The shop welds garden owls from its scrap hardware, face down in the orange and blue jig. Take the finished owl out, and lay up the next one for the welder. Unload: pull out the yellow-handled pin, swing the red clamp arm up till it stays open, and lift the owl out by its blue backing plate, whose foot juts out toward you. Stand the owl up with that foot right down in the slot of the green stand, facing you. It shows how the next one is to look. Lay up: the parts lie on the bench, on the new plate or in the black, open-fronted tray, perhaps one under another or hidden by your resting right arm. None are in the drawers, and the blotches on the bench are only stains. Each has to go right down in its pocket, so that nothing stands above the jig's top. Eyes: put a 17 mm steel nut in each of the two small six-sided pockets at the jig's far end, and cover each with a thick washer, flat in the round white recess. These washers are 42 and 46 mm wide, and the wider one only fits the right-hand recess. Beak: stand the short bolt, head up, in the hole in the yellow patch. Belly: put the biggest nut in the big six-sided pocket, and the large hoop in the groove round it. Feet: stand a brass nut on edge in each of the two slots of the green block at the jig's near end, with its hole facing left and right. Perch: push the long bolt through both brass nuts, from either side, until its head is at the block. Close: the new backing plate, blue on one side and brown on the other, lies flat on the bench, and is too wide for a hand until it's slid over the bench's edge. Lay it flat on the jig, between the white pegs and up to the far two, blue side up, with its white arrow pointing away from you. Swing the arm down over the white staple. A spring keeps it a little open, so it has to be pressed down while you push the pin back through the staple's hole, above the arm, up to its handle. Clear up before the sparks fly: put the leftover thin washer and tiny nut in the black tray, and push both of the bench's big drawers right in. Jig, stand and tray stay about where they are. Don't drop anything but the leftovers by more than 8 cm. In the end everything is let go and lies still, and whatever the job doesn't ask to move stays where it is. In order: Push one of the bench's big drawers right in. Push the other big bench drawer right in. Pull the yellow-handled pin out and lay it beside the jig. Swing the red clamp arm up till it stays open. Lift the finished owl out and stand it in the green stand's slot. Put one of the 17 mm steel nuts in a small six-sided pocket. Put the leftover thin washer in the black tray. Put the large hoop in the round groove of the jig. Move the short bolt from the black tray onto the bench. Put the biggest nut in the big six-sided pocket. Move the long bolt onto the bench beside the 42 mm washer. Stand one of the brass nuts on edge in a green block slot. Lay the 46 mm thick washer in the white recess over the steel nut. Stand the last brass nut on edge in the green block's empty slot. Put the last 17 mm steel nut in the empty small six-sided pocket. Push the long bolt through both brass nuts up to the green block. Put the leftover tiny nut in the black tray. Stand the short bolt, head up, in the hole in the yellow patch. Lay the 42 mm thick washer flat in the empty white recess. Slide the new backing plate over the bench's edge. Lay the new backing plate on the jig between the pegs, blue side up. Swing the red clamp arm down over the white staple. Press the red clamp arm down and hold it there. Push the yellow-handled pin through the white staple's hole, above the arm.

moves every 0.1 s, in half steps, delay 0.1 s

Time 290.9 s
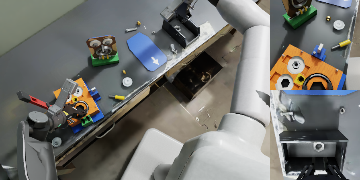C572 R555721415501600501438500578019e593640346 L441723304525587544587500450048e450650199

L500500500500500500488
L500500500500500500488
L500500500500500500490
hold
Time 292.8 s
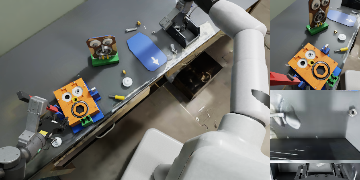C572 R555738415500600500436500577046e587646346 L428694284513573566597503477038e451648165

L438462388528456495500
L436466386530454496500
L449478396525462497500
Re500488503 L454484410521468499500e562488417
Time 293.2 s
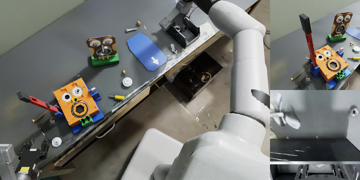C572 R555738415500600500436500577046e587646346 L415686262493557582600502508038e462650141

Re500488503 L472490437514478500500e543490447
R503498503 L481496455508486500500
L493500479504494499500
L497502491
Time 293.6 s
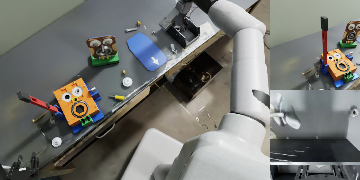C572 R555738415500600500436500577046e587645347 L410684253483550585598500519038e469648132

hold
hold
hold
hold
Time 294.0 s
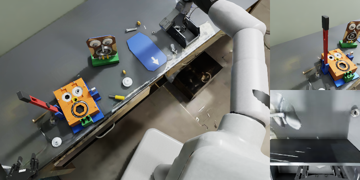C572 R555739415500600500436500577046e587645347 L410684253483550585598500519038e469647131

R500500500500498500460
R500500500500498500460
R500500500500500500466
R500500500500500500468
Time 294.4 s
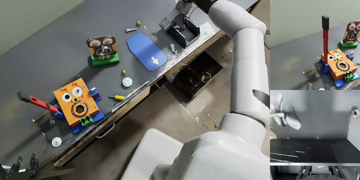C572 R555739415500600500436500576032e587645347 L410684253483550585598500519038e469647131

R500500500500500500468
R500500500500500500468
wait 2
R500480500
R500460500
R500426500504488504490
R500400497508476506490
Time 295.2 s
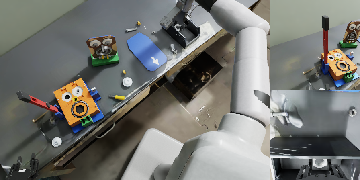C572 R555731414499600501433499574032e592640346 L410684253483550585598500519038e469647131

R496392484513460510490
R486396474515448513490
R474414456517440514490
R464430446518438516490
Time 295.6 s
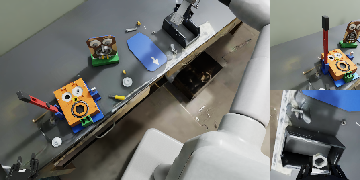C572 R551711409488599509412485546032e605629341 L410684253483550585598500519038e469647131

R453448432517436514490
R449460424515436513490
R433468414515434513490e524458476
R425472411515434513490e516464482
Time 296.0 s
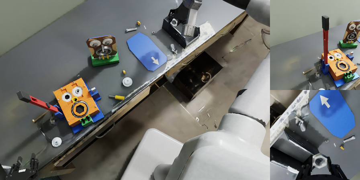C572 R539701395471595512404471498032e613621336 L410684253483550585598500519038e469647131

R419482403511434509490
R415486401511434509490
R404486401513436510490
R399488400511438509490
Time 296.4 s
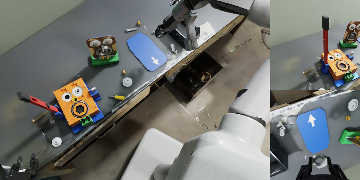C572 R522698375462592505418469452032e613620336 L410684253483550585598500519038e469647131

R395492398511440506490
R394494400510440504490
R392498401508442503490
R392500404510444502490
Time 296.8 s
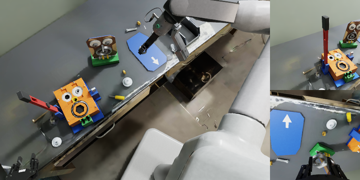C572 R502698356460592495447472420032e603629342 L410684253483550585598500519037e469647131

R391502403510446499490
R391502403510448499490e381566530
R394502408507452499490e377510525
R399504417510454496490
